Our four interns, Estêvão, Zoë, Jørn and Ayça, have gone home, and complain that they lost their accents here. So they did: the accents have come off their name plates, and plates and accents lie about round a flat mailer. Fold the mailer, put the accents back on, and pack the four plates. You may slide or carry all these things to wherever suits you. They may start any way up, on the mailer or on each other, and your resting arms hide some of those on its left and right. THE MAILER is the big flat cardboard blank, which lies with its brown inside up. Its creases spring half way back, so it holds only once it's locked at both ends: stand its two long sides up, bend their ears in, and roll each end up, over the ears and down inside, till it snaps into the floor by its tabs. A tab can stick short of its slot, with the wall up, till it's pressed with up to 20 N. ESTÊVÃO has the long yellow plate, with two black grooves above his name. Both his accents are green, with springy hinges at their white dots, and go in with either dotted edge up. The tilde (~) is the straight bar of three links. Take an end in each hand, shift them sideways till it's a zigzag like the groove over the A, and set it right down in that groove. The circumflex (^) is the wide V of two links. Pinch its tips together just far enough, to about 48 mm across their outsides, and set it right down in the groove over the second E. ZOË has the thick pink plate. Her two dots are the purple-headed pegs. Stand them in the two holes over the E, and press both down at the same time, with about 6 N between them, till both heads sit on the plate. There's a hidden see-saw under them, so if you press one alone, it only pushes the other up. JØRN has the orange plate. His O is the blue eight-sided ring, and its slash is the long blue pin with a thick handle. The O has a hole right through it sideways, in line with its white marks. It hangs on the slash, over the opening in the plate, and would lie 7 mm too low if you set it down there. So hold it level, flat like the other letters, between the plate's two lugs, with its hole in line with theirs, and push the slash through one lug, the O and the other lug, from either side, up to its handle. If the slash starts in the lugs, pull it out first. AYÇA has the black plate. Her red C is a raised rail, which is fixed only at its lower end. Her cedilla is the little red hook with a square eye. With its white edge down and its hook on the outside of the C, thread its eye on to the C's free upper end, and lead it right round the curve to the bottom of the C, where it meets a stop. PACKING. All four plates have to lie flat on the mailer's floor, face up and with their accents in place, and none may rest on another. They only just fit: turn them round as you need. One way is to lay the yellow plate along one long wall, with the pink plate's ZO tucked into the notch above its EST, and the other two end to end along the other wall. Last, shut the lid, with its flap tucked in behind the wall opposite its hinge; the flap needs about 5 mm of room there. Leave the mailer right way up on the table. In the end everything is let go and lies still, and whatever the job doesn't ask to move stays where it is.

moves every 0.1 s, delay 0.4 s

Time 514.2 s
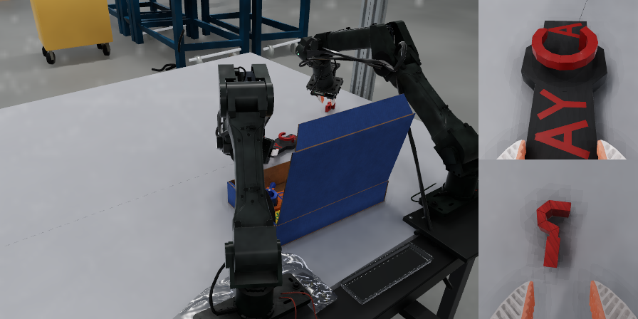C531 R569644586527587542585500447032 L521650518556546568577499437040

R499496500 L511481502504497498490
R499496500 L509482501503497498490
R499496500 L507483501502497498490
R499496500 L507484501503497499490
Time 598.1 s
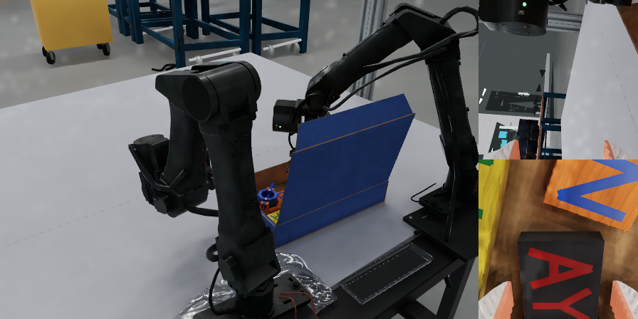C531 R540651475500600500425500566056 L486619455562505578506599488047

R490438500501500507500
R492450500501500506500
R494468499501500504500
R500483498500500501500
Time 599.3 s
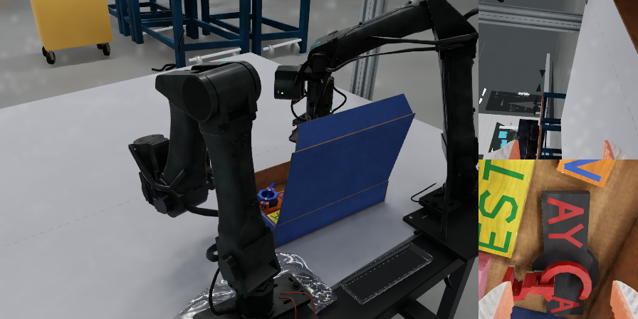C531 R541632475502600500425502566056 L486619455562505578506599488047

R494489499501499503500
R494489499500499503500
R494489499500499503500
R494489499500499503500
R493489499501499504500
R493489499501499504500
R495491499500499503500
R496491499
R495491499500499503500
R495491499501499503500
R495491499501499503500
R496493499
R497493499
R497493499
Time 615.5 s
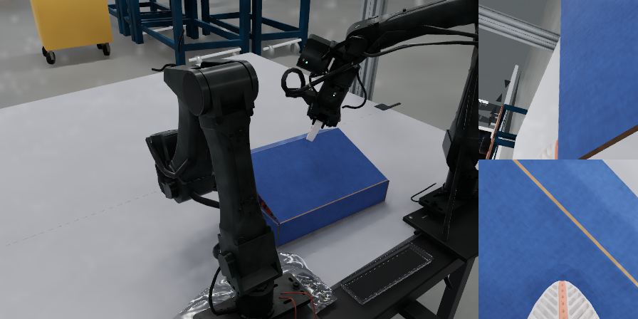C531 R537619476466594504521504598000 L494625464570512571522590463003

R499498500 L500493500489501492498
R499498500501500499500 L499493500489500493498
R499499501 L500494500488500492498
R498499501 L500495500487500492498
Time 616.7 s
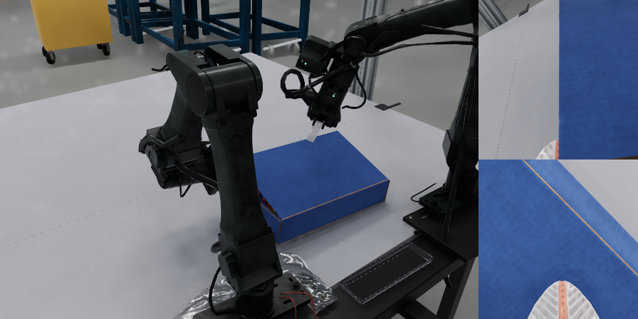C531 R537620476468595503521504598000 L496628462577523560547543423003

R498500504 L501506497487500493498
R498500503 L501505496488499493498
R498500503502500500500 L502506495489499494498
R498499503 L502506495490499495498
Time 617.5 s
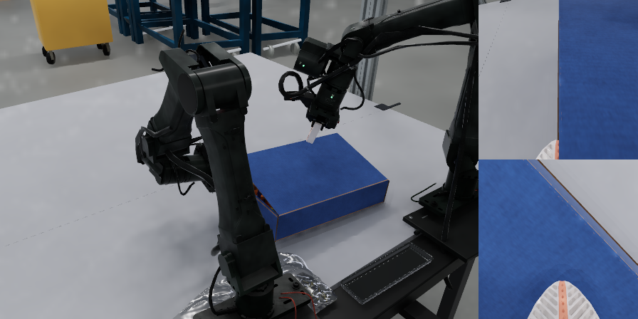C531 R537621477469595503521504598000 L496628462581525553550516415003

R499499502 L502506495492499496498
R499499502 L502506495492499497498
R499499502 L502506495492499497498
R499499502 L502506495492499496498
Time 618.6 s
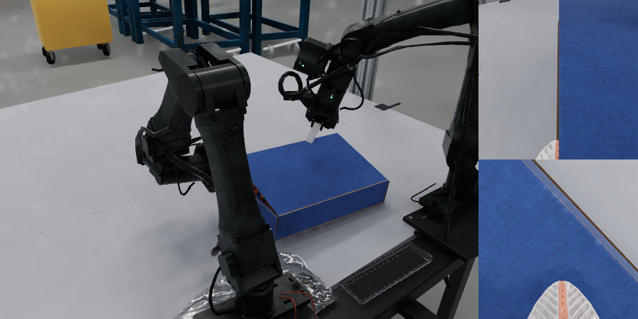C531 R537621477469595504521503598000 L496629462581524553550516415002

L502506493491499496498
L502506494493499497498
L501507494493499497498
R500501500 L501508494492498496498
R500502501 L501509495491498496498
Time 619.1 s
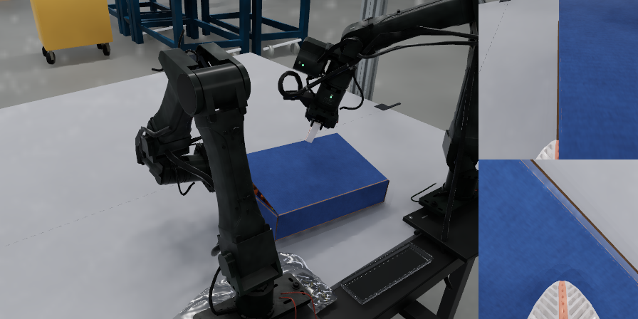C531 R537621477469595504521503598000 L496629462581524553550515415002

R500504501500501499500 L501512495489499495498
R500506502500501498500 L501516495488499494498
R500508503 L500518496488499495498
R499508503501501498500 L501519496488499495498
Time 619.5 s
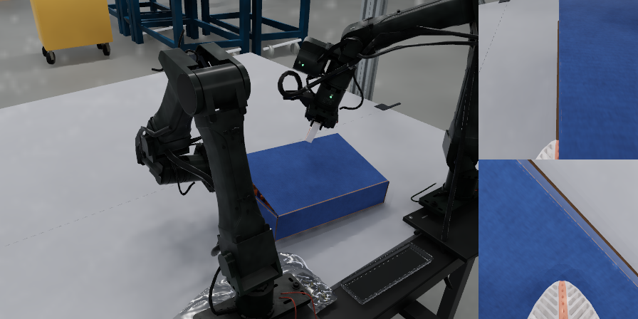C531 R536621477468595504521503598000 L496628462581524553550515415002

R500508503 L501519496487499496498
R500508503 L501520495487499497498
R501506502500500498500 L501519495487499498498
R502507502 L500520495486499498498
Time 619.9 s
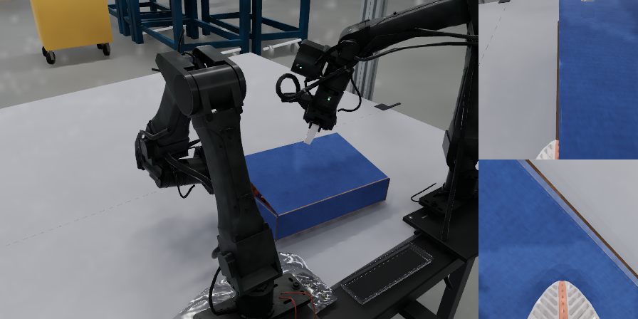C531 R536623478470595505522502598000 L496630463583522552551511415002

R502507502 L500521495486499498498
R501506502500501498500 L500521495486500499498
R502506501 L500521494486500500498
R502505501 L501520493487500501498
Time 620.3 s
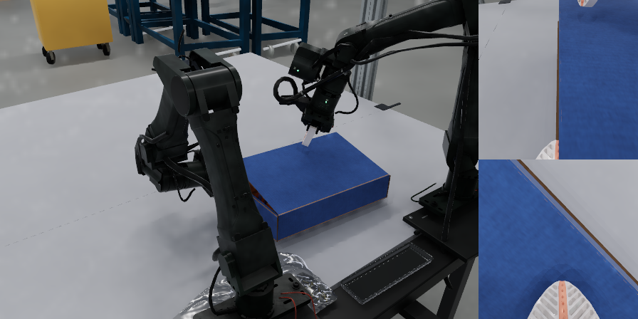C531 R535625479470595505522501598000 L496632463583520552552508415003

R501503501 L501520493487500502498
R501503500 L501519493487500502498
R502502500 L501519493487500502498
R502502500 L501519492488500502498
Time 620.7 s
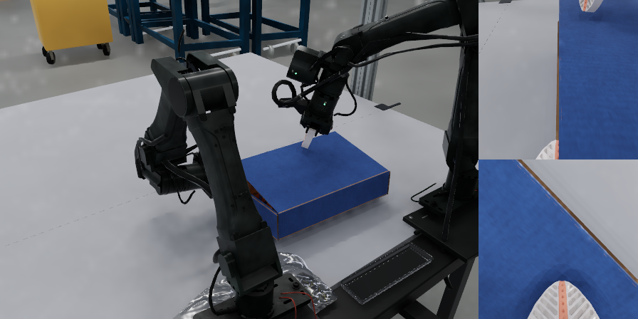C531 R535626479472596506522501598000 L496633464584518552552503415003

R502502500 L501519492488500502498
R502502500 L501519493488500502498
R502502500 L501519492488500502498
R502502500 L501519492488500502498
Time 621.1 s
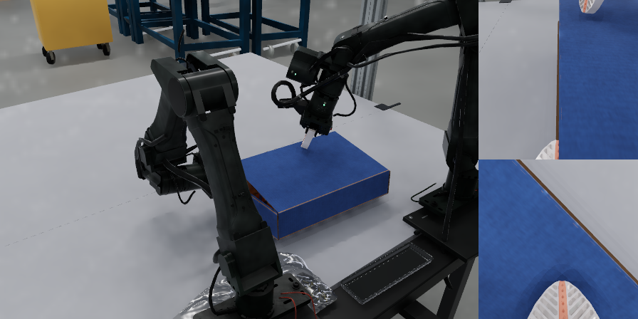C531 R535626480472596506522501598000 L496633464584518552552503415003

R502502500 L501519492488500502498
R502502500 L501519492488500502498
R502502500 L501519492488500502498
R502502500 L501518493489501503498
R502502499 L501517493490501504498
R502502499 L501516493491501505498
R502502499 L502516493491501505498
R502502499 L502516493492501505498
R502502499 L502516493492502505498
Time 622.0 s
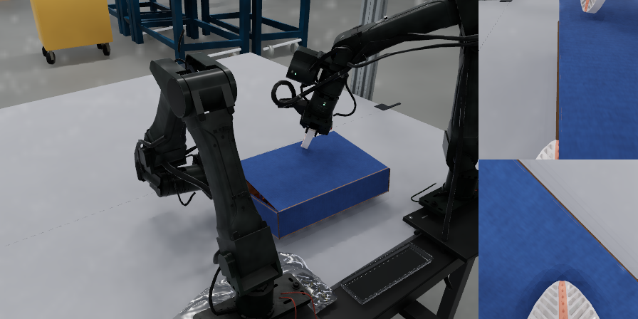C531 R535626480472596506522501598000 L495634464584517552553500415003

R502502499 L502516492493502506498
R502502499 L502515493493502506498
L501513494495502506498
L501513494495502506498
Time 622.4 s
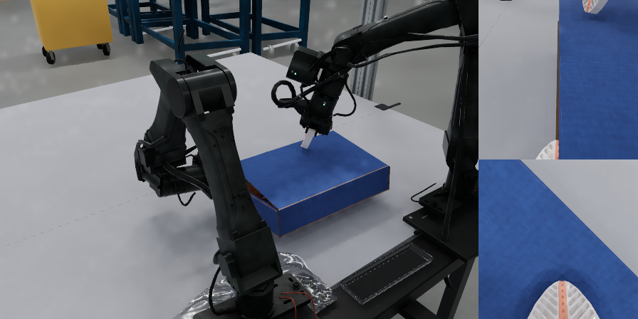C531 R535626480472596506522501598000 L495634464584517552553497415003

L501513494495502506498
L501513494495502506498
L501513494495502506498
L501513494494501506498
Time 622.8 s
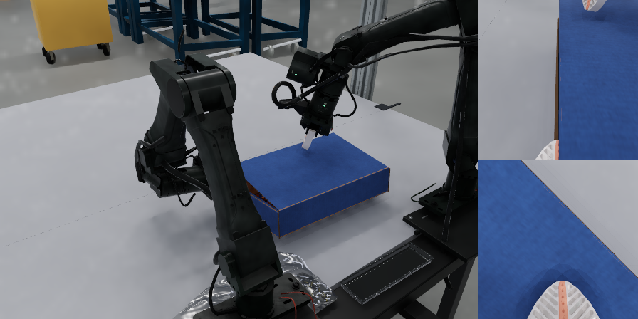C531 R535627480472596506522501598000 L496635464584518552553497415003

L501513494494501505498
L501513494494501505498
L501513494495502506498
L501513494495502506498
R500503500 L502511494495501506514
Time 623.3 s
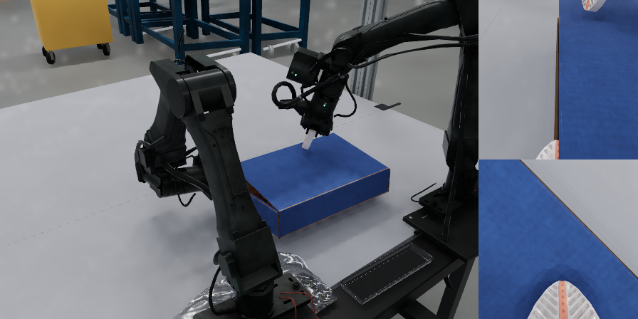C531 R535627480473596506522501597000 L496635464584518552553496415003

R499506501 L502508494494501506506
R499508502 L503501496497501503500
R499509502 L502497498501502504500
R500508502 L502497499502501504500
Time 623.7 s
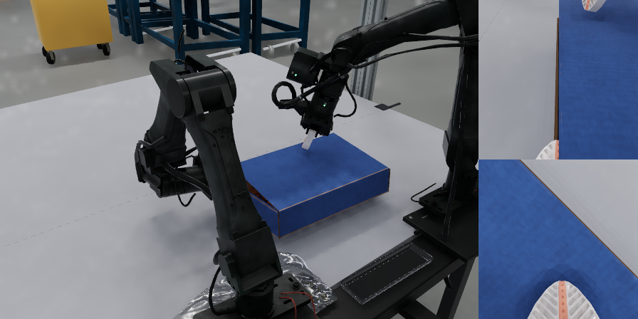C531 R535627480473596506522501597000 L496635463584520551553496415004

R500507502 L499497499502500505500
R500506502500500498500 L497496498501499505500
R500506502 L496496497500498505500
R500507502 L495495496500497504500
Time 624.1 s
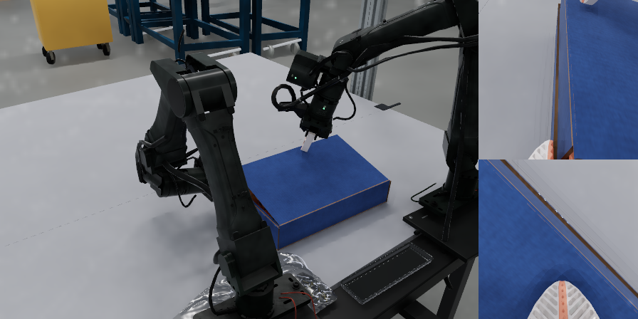C531 R535629480472596506522501597000 L496637462584523550553491415010

R499508503 L497495496500497503500
R500509503 L497495497500498502500
R500509503 L497495497
R500509502 L497494497
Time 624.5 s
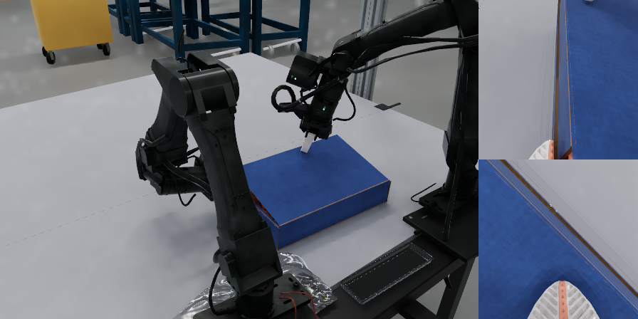C531 R535629480472596506522501597000 L496637462582527550553494415009

R500509502 L497494497
R500509503 L497494497
R500509503 L497494497
R500509502 L497494497
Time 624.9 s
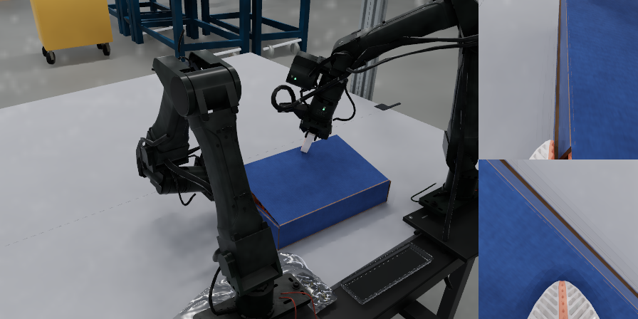C531 R535629480472596506522501597000 L496637462582528550554494416009

R500509502 L497494498
R501509502 L498494499
R501509502501500497500 L498494500502498498500
R501509502501500497500 L499494500502498498500
R501509503501500497500 L499494500502498497500
R502509503501500497500 L499494500502498497500
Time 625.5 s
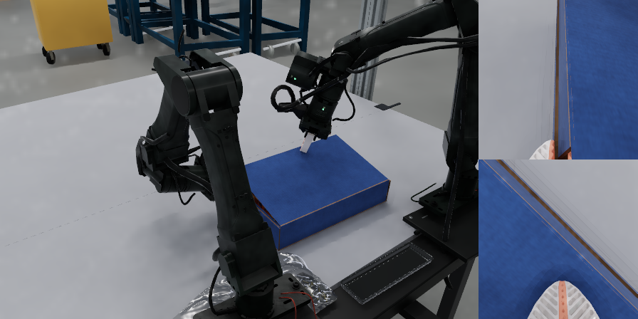C531 R534629480471596506522501597000 L496637461581531550554495416008

R502509502501500497500 L499494501502499497500
R502509502501500497500 L499494501502499497500
R502509503501500497500 L498494501502499497500
R502510503501500497500 L497494500501498498500
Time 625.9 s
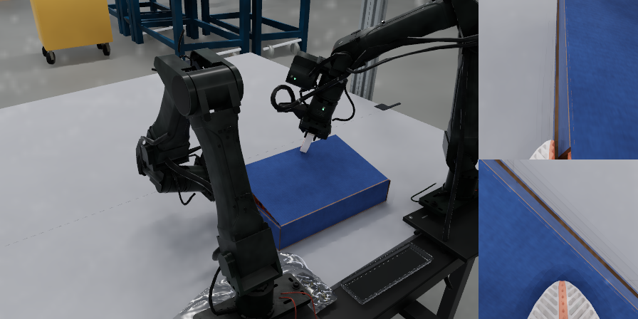C531 R534629480471596506522501597000 L496637461581531550554495416008

R502511503501500496500 L496493500
R502511503501500496500 L492493497500496501500
R502512503501500496500 L489492495498494503500
R502514503501500496500 L485492494497492505500
R503516503501500495500 L483491495497492505500
R502514502501500496500 L487491497500494505500
R501512501501500497500 L489490499502496505500
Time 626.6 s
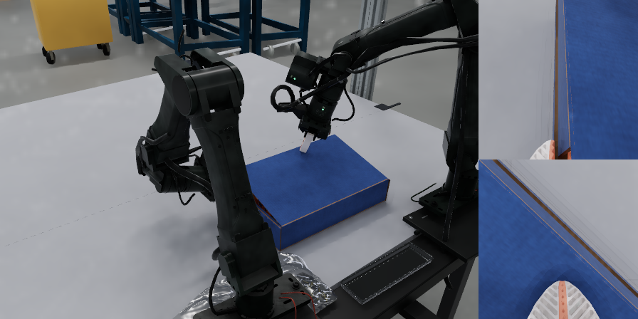C531 R534629480470595506522501597000 L495637460579535550555494417008

R501513501501500497500 L492490500504497504500
R501514501501500497500 L494486503506498503500
R501511501501500497500 L498483505509500501500
R501511500501500497500 L499481508511501500500
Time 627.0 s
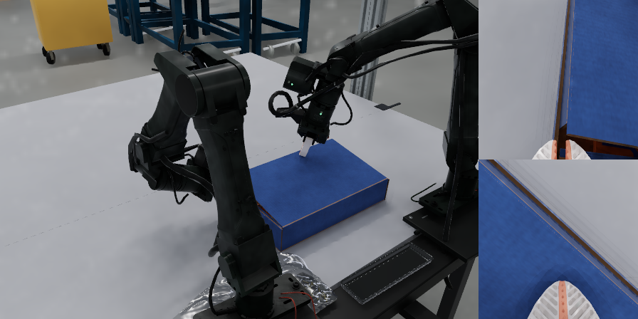C531 R534633480474596506523500597000 L490638456571547553564488424006

R501511500 L501481508512502499500
R501510500 L502480509512502499500
R501511500501499497500 L502480509513502498500
R501511500501499497500 L503480509513502498500
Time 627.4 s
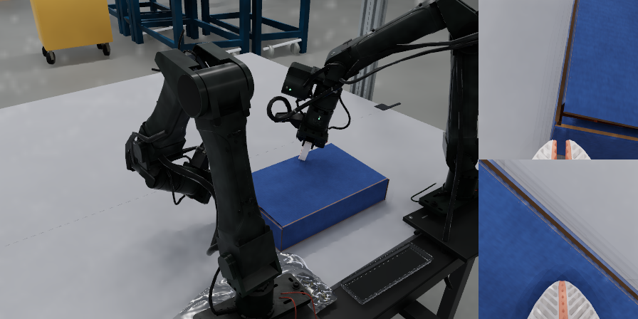C531 R534636481475597507523499597000 L488639454567553552567487427006

R501511500501499497500 L503480510513503497500
R501510500 L503479510514503498500
R501510500 L502479511514503498500
R501510500 L502479511514503498500
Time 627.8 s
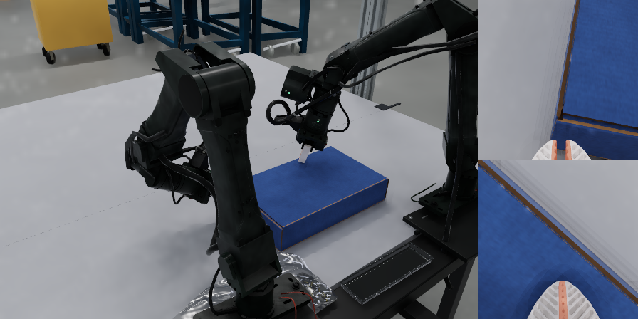C531 R534638481476597507523498597000 L487640454566554552568487428006

R501510500 L503479511514503498500
R501510500 L503479511514503498500
R501510500 L503479511514503498500
R501510500 L503479511514503498500
R501510500 L503479511514503497500
R501510500 L503478511514503497500
R501510500 L503478511514503498500
R501510500 L503478511515503498500
R501510500 L503478511514503497500
R501510499 L503479511514503497500
R501509499 L503479511514503497500
R501510500 L503479511514503497500
R500500500500500500500 L500500500500500500500
hold
L500497502
L502491507507502498500
L503491506507502498500
L502496504504501499500
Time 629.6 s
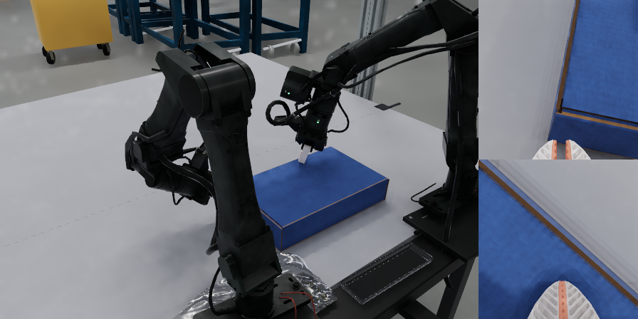C531 R534638481476597508523498597000 L486642452564559549569484430006

L501497502502500499500
L502494504504501498500
L503491507507502497500
L504488510510502496500
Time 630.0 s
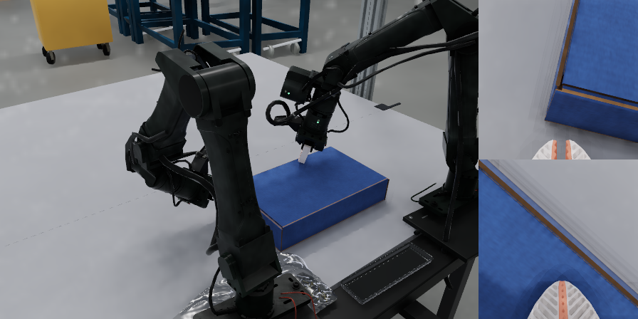C531 R534638481476597508523498597000 L485644451561564547571482432006

L504487511511502496500
L505487511511503496500
L505487510511503496500
L505486511511503496500
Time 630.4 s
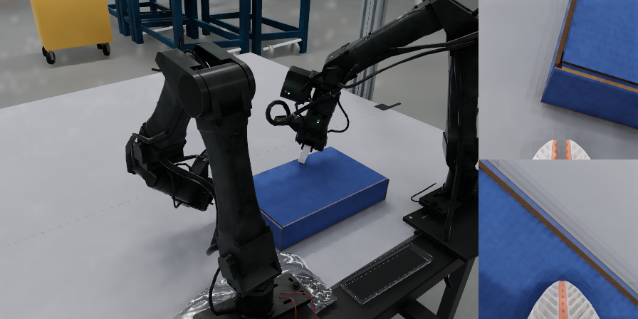C531 R534638481476597508523498597000 L485646449559567544572480434006

L505486512512503496500
L504486512512503496500
L505486511512503496500
L505486511512503496500
L505486511512503496500
L505486512511503496500
L505486512511503496500
L505486511511503495500
L505486511511503496500
L505486511511503496500
L505486511511503496500
L505486511511503495500
L505486511511503495500
L505486512511503496500
L504486512511503496500
L505486511511503496500
L504486512511503496500
L505486511511503496500
L505486511511503496500
L505486511511503495500
L505486511511503495500
L504486512511503496500
L504486512511503496500
L504486512511503496500
L500479516513503497500
R500500499 L495472520514503498500
R494487501501500503500 L493464518514503498500
R489473503502500506500 L491458517515503499500
R490465503502500506500 L491455514515502500500
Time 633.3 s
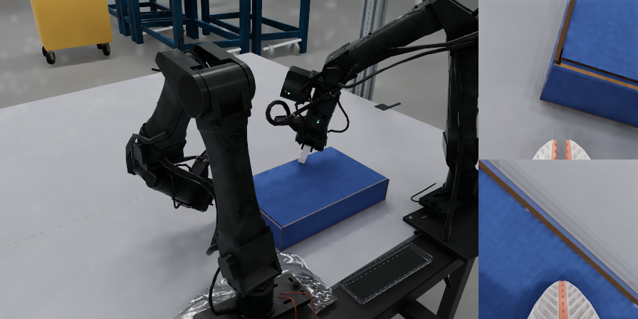C531 R534638481476597508523498597000 L485646449560568544572479434006

R489457503502500507500 L489453513515502501500
R491453502502500507500 L487457511510498503513
R491452502501500507500 L486462509505495505513
R501456509501504508514 L485468505500490506520
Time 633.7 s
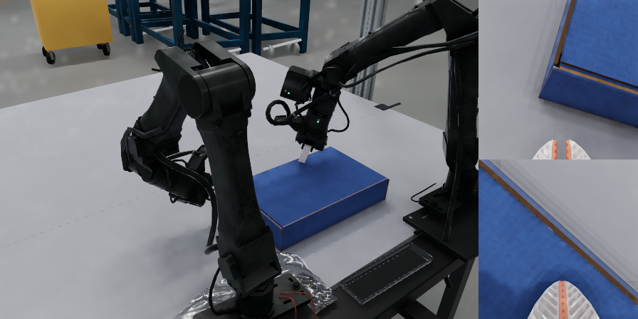C531 R534636481477597508523498597000 L483640448560567543572476435006

R511460516502508509511 L485471503496487506514
R523467521502512508528 L486475502496486505519
R533477524501514507521 L487477503497486505513
R539487524500515504510 L488478504498487504506
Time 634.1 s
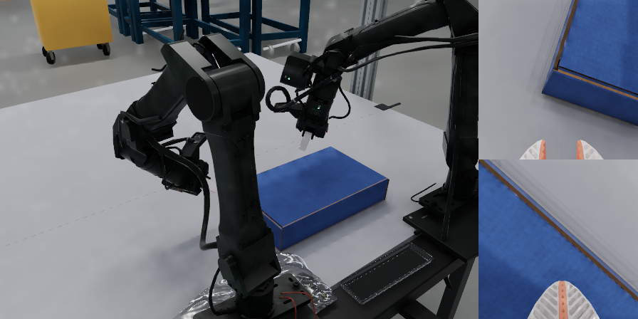C531 R534627482476597508524498597004 L480633446555572543577477440025

R526490516500511503500 L493481506501491502500
R525489516500510504522 L494481507502491502514
R530490517501512504522 L494481506502491502514
R537489522501514505511 L493479504501489503506
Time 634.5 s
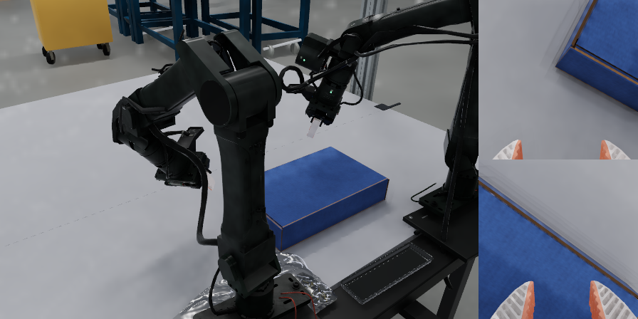C531 R541621488472595513535498594032 L477630443544580541586476454044

R524488515501510504500 L496482506503493502500
R524489515501510504522 L496483506503492502512
R529491516501511503522 L497483505502491502512
R537490520501514504510 L497482503501490502506
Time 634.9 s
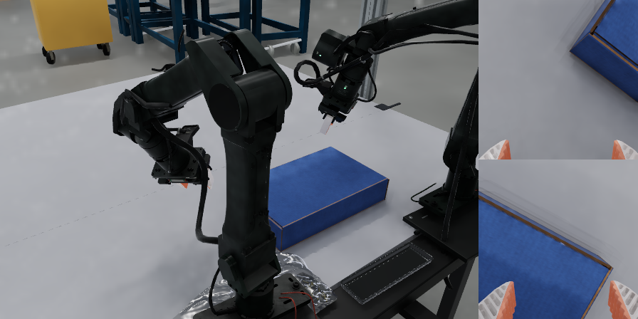C531 R551620494472595517547498588054 L474628441536585540591477467057

R538488521502514505514 L497483502501489502513
R538489520502513504514 L497484502502488502513
R537490519501512504507 L497484502502488503506
R536491519501511503500 L498485502502487502508
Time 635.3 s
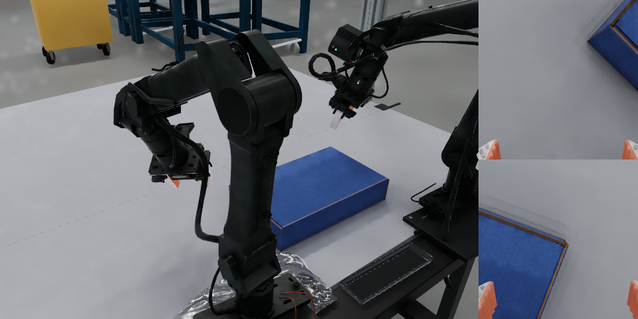C531 R561619501473594522559498581075 L472626439527588539596480479068

R535491518501511503500 L498486502502487502508
R534491517502510504500 L498487502503487502500
R532490516503509504500 L497486502503487503500
R528489514503507504500 L497486503504488503500
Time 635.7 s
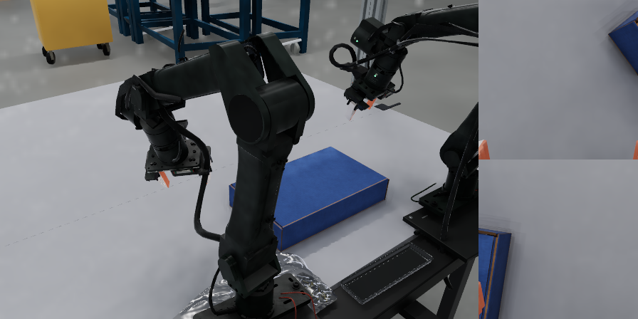C531 R576617510476593530575498566089 L468623436514592537599485498084

R522489512503505504500 L498487504504489503500
R513490507502502504500 L501489507505493501500
R504491503502499503500 L500488506505491502500
R499491500502497503500 L498487505505489503500
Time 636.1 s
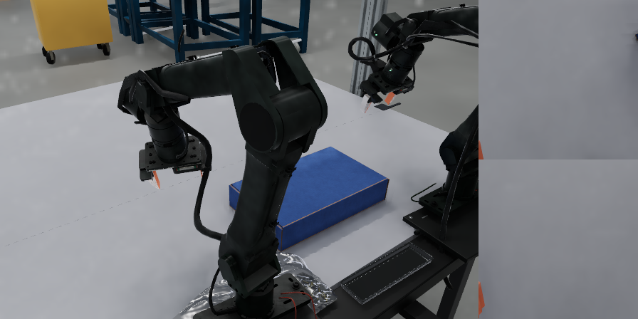C531 R587616517480592534584498554089 L466621433504593536598490514088

R497492499502497503500 L499487505506491503500
R498491500502497503500 L499487506506491503500
R498492500502498503500 L500489506506492502500
R498492500502498503500 L500489507506492502500
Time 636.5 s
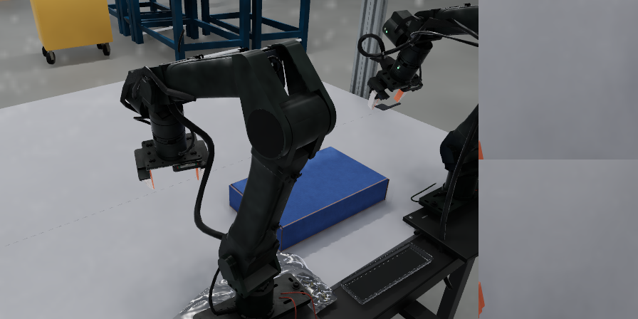C531 R592616519482591536587498549089 L463618431494594534595495531088

R498492499502498503500 L501489507506493502500
R498492499502498503500 L501489507506493502500
R497491499502498503500 L500489507507493503500
R497492499502498503500 L501491508507497502500
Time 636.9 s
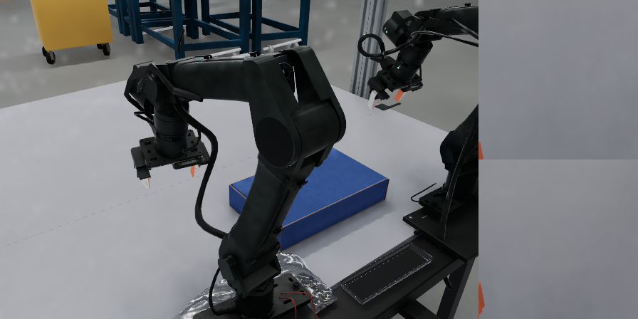C531 R592616519481591536587498550089 L461616429485593533590499544088

R498492499502498503500 L504493509506500500500
R498492499502498503500 L506494511505503499500
R497491499502498503500 L506495512505505499500
R497491499502498503500 L507495512505506499500
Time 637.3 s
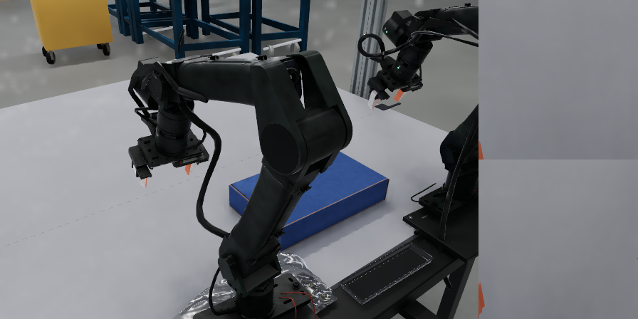C531 R592616519481591536587498550089 L460615428478592532585502553088

R498492499502498503500 L507494512505506499500
R498492499502498503500 L507494513505506499500
R497491499502498503500 L507494513506506499500
R497492499502498503500 L507494513506507499500
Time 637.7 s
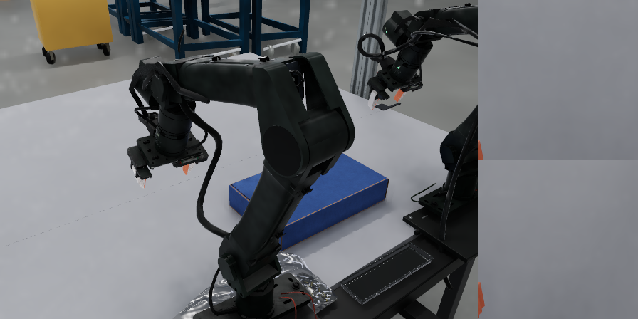C531 R592616519481591536587498550089 L459614427476592531583503556088

R497491499502498503500 L507494513506507499500
R498492499502498503500 L507495513506507499500
R498492499502498503500 L507495513506507499500
R497492499502498503500 L507494513505507499500
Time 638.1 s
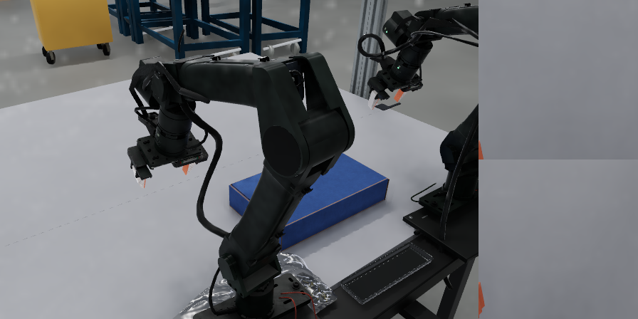C531 R592616519481591536587498550089 L459615427476592531582503557088

R498492499502498503500 L507494513506507499500
R498492499502498503500 L507494513506507499500
R498492499502498503500 L507494513506507499500
R497492499502498503500 L507494513506507499500
R497492499502498503500 L507494513506507499500
R498493500502498502500 L507494513506507499500
R498494500501498502500 L508495511504506498500
R498494500501498502500 L507496508503505498500
R498494500501498502500 L504497506502504499500
R499494500 L502497505502503500500
R499494500 L502497504502502500500
